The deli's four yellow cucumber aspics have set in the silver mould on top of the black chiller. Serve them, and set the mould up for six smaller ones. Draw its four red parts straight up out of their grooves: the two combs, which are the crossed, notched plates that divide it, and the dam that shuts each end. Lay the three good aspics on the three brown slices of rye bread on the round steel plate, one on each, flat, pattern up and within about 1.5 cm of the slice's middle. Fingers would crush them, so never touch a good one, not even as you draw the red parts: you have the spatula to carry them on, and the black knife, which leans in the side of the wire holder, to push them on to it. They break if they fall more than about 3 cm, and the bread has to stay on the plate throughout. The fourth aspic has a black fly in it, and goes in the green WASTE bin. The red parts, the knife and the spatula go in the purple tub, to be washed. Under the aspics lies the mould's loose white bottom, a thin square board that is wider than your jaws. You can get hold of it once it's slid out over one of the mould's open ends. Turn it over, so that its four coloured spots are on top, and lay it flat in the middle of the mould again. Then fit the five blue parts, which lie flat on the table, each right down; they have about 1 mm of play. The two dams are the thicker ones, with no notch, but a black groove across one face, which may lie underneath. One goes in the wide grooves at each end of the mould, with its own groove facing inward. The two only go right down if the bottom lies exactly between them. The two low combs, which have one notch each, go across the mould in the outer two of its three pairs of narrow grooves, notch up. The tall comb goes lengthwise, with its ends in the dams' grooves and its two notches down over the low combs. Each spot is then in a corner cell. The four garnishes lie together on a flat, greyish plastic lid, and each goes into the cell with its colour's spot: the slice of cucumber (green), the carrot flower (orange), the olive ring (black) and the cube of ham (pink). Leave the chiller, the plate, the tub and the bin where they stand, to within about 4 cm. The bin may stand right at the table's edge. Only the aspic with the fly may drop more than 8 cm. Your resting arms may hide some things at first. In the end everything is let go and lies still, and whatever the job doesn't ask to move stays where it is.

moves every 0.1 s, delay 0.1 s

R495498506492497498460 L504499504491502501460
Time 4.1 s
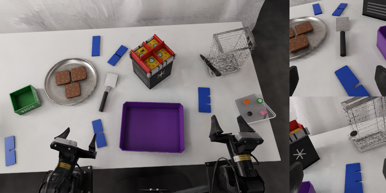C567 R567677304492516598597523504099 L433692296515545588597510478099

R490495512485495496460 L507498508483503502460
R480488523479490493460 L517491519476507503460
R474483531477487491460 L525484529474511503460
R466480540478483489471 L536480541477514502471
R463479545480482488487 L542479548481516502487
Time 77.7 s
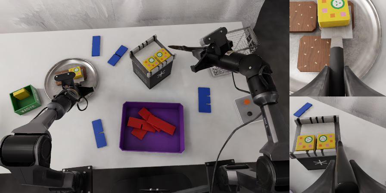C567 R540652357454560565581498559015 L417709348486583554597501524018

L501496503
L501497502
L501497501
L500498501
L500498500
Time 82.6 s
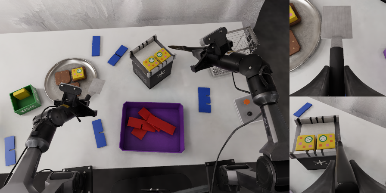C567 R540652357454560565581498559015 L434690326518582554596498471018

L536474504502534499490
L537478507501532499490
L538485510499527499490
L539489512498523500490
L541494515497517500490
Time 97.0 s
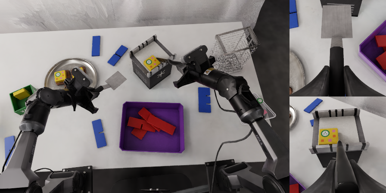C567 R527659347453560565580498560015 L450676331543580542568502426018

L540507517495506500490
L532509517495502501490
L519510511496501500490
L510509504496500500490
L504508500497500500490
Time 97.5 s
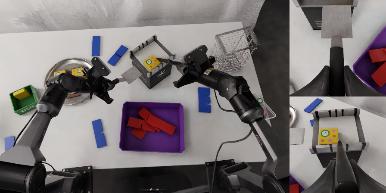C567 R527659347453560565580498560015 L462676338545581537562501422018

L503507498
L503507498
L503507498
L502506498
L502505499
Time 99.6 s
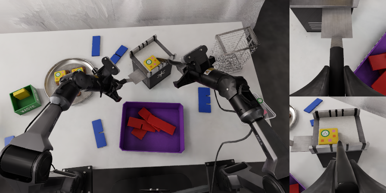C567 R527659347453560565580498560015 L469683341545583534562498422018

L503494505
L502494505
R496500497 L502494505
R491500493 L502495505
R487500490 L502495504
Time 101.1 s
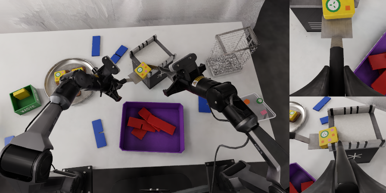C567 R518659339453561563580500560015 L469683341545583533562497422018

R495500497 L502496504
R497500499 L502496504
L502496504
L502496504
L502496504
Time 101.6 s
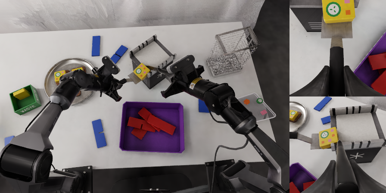C567 R516659338453561563581500559015 L469683341545583533562497422018

L502496504
L502496504
L502496504
L502496504
L502496504
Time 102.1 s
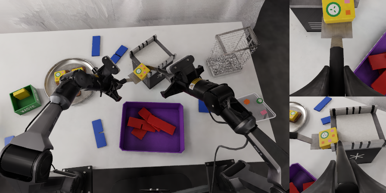C567 R516659338453561564580500559015 L469683341545583533562497422018

L501497503
L500498501
L499499500
L498500500
L497501499
L497501497
L495501496
L494501495
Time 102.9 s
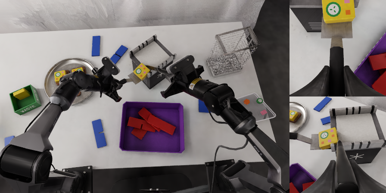C567 R516659338453561564580500559015 L469683341545582534562498422018

L493500494
L491500492
L491500491
L490502490
L491502491
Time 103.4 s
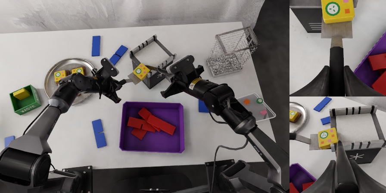C567 R516659338453561564580500559015 L468683340546581535562499421018

L492502493
L494501494
L494499494
L495498493
L495497493
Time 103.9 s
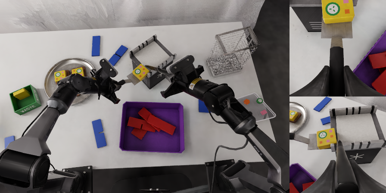C567 R516659338453561564580500559015 L467683340546581536562499422018

L495496493
L495495493
L495496494
L495496495
L495496495
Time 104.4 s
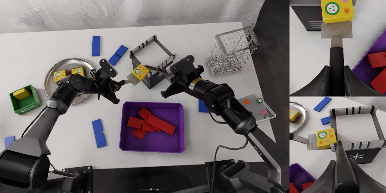C567 R516659338453561564580500559015 L467683339546582535562499422018

L495496495
L495496495
L496497496
L497500498
L498502498
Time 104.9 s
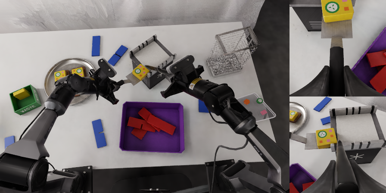C567 R516659338453561564580500559015 L467681339546581535562499421018

L499502499
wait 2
R498500498
R496500497
R494500495
R494500495
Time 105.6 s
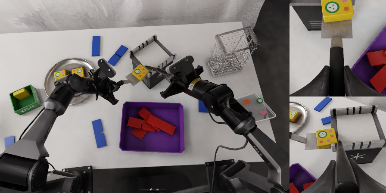C567 R515659338453561564581500559015 L466681338546582535562499421018

R494500494
R495500494
R494500494
R494500493
R496501495
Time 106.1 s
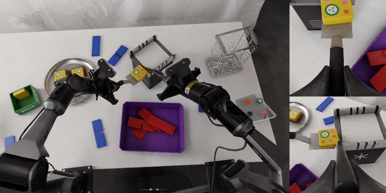C567 R513659336453561564581499559015 L466681338546582535562499421018

R498500497
R500500498
R500501498
R500501498
hold
hold
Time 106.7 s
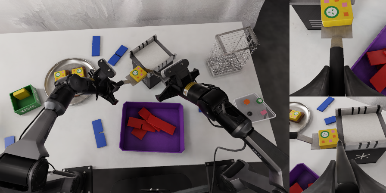C567 R512659335453561564581499559015 L466681338546582535562499421018

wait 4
R505498503 L499496500502500497490
R509496507 L498493500503500495490
R515494515 L495484497505500494490
R518493521 L492476494506500493490
R520492528 L485478488505500494490
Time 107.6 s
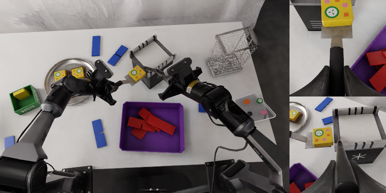C567 R515658337453560565581499559015 L465679338549579537562498422018

R520494532 L479484482503501496490
R521496534 L475494477
R522497533 L472499474
R524499531499499500490 L475502477500500499490
R525501529 L478503480
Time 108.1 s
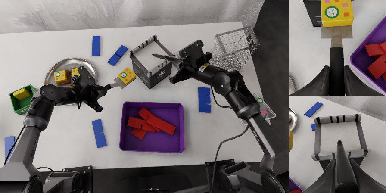C567 R524656350454560565581499559015 L454675330551576540563499423018

R526501528 L479507484499495499490
R527501528 L478510485499492499490
R522502524499498500490 L476513488499487499490
R518503520 L475515491499483499490
R508507511 L476515495499481500490
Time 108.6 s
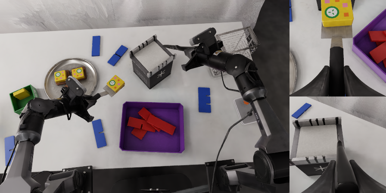C567 R535657362455560566581498558015 L444680323546577544571497430018

R501511505 L477514498499481499490
R496513501 L477514500499481499490
R496516499 L477515500499481500490
R496512500 L478515501499481500490
R497508501 L479514501499481501490
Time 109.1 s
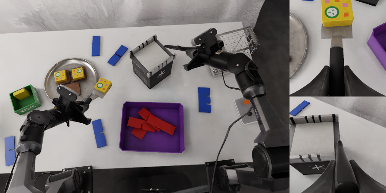C567 R536660363454560565581497559015 L435687321534578552586496450018

R498505501 L478515502499481501490
R498504501 L478515503499481501490
R493504497 L478515505499481501490
R489505494 L479515506499481501490
R484504490 L480516507498481501490
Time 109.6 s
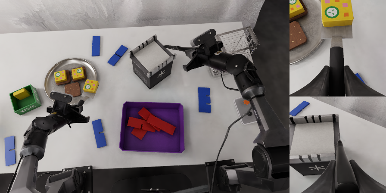C567 R536660363454560566581497559015 L427693321520580557596496472018

R481504486 L481518507498481501490
R480503483 L481518508498482501490
R479503482 L480518510498482501490
R479502482 L480518511498482501490
R479502482 L480517512499482501490
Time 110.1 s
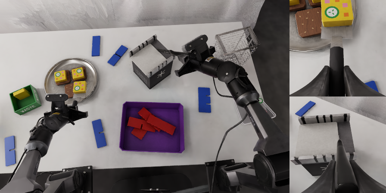C567 R529661358454560565581498559015 L419700323504582557600496498018

R487502488 L481516513499482502490
R494502493 L482516514499483502490
R501488497 L488510512500489501490
R506474498 L494502511502495501490
R507467499 L500496510503500501490
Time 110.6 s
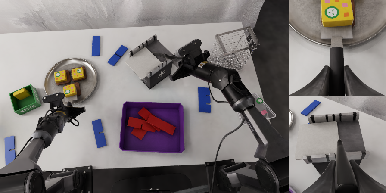C567 R524661354453561564580499559015 L411708324488585551597499525018

R509464499 L502495510503501500490
R507475499 L502496509503501500490
R505486499 L502496509503502501490
R503493499 L501496507
R502495500 L501498504
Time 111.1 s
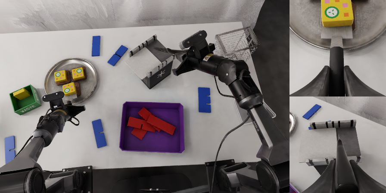C567 R525652354453561564580499560015 L411707326488584552597498525018

R502495500 L500499502
R502494500
R502495500
R501497500
hold
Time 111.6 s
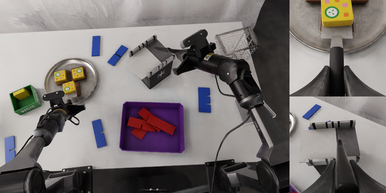C567 R526651354453561564580499560015 L411707327488584553597498524018

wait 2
R500492500 L500506502496500499490
R500485500 L499512504492500498490
R496482480502494499490 L499513503489500498490
R491484461504487498490 L499511500488499497490
R486491442505480497490 L499507497491498498490
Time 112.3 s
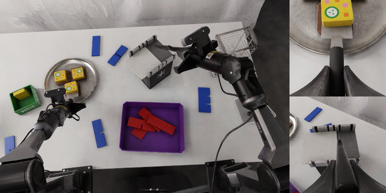C567 R526647353453560564580498560015 L411709329489586549597499523018

R481499432505476496490 L499504496495499498490
R479511429504474496490 L499501496495499499490
R479519428503473497490 L499500496493499498490
R479529430501473497490 L499499496492499498490
R479535432499473498490 L499498496491499498490
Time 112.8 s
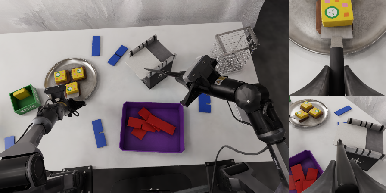C567 R521645325437557552556487582015 L411709330491590543597499523018

R480542435497474499490 L499499496491499498490
R481545437495474499490 L499499495491499498490
R483548443493476499490 L499499495491499497490
R484548448491479499490 L499499495491498497490
R484549459490483499490 L499499495491498497490
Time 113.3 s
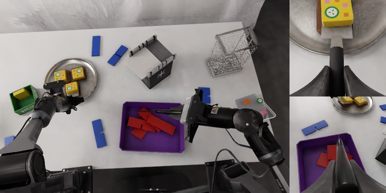C567 R516661300425561526525489596015 L411707332492593535597499523018

R484549466491486499490 L499499494490498497490
R483549478493491497490 L499501493492499498490
R482550488494495496490 L500503492494499498490
R482549497496498495490 L501503488496499498490
R482548500497500495490 L503502484496499498490
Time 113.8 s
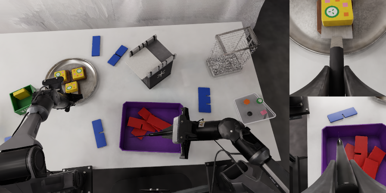C567 R511676289424565509508495600015 L411705332494595530597499523018

R490548501497501492490 L504501477496499498490
R499547500497501489490 L505500471496499499490
R512547498496500484490 L506500468496499499490
R521547496496500480490 L506500468496499499490
R526550495496499478490 L506499467501499499490
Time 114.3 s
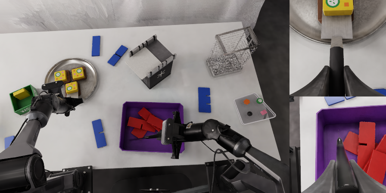C567 R508693290433574508508497600016 L412704326494595529597499524018

R528555494496499475490 L507498465505500500490
R525559493495498474490 L508495463513500502490
R523560492494498475490 L508492464519500504490
R519556491495498477490 L507482470517499503490
R516549491496498480490 L504474477513499503490
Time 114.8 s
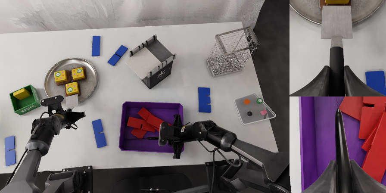C567 R515710290457590506507497600016 L415701314491589544597498524018

R511534491496498486490 L502469486507499501490
R508521492497498492490 L500470488
R506513492498498495490 L499482491
R505510492498498496490 L500492493
R505510492498498497490 L500500494
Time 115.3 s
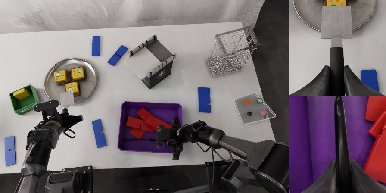C567 R518718290468595504507498600015 L416689311489584553597498523018

R505509493498498497490 L500502494
R504508493498498497490 L500501495
R504506493498498498490 L500501495
R503505494498498498490 L500501496
R503503495 L500501498
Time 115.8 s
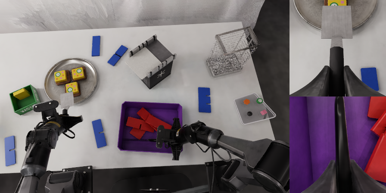C567 R518720290470595504507498600015 L416689310489585552597498524018

R502501497
R502501498
R502501498
R502501498
hold
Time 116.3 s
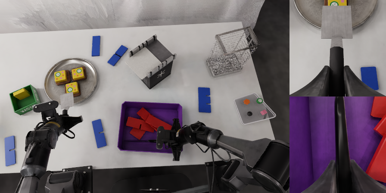C567 R519720289470595503505498600015 L416689309489585552597498524018

hold
hold
R500500500500501500516 L516501503501509501490
R500500500500501500516 L532501506503519501490
R501482501500501501513 L547501508504527502490
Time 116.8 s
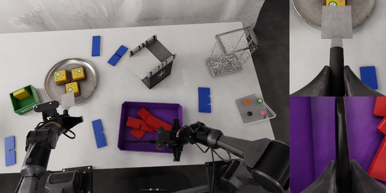C567 R519721288471596502504499600023 L418689310491585552598498520018

R499462504 L554502509505532502490
R499446506502503502500 L559503508505533501490
R500439509504504503500 L561505508504534502490
R508445512506509504507 L563506507504533502490
R515453513508513506507 L564506506504533502490
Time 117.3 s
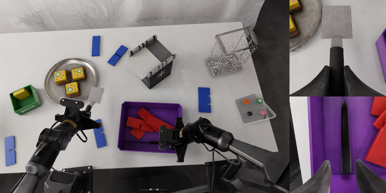C567 R521707286473596500504501600032 L440689313514581557597500476018

R524466515511520508500 L567503506506533502490
R530474518514525510500 L569501506507533502490
R537487519515529511500 L571501504509532502490
R539495521517531512500 L571501501510531502490
R538497523520532514500 L568502496511529502490
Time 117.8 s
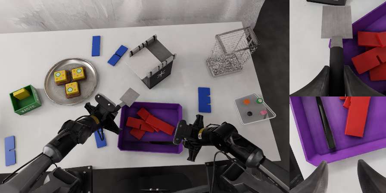C567 R534699289469593519531491595037 L466692315536579550576507435018

R537497523521532514500 L564502492512528501490
R537496523522531514500 L552505485513524501490
R537495523522531513500 L542508480513522501490
R538494523522531512500 L531515478512517501490
R539493523521532511500 L522524478511514502490
